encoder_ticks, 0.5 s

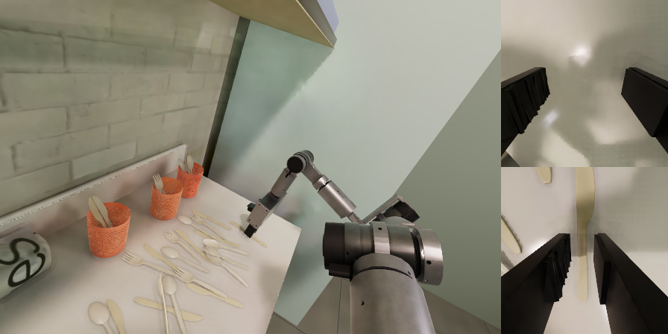R joints 90 -33 -42 -97 69 101 -3, 520 -603 23, 14 3 -99, 20 -98 0, 22. L joints 7 106 -132 -113 86 147 -23, 409 448 41, -27 3 -96, 96 -5 -27, 72. Base. Head -50 36. Camera 238 -31 575, 49 -75 -46, -70 -64 30
3069,1670,1567,944,2837,3194,2014,22,2128,3257,545,762,3023,3722,1791,72,0,0,2048,1479,2457

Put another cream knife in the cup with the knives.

3207,1773,1377,1045,2873,3226,2044,17,2128,3257,545,762,3023,3722,1791,71,0,0,2050,1479,2458
